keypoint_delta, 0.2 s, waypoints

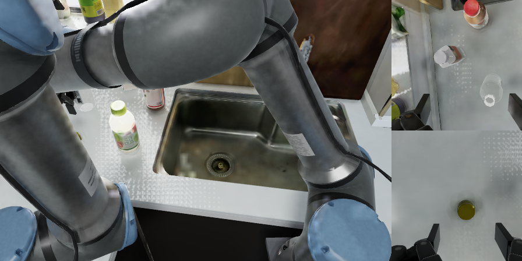R -382 555 552, 0 100 0, 23 0 97, 65. L -321 268 707, 18 95 27, -21 30 -93, 88. Camera 840, -1 74 68, 100 1 0

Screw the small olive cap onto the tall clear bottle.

R499512501499499496501499505 L494498495506499510494497503
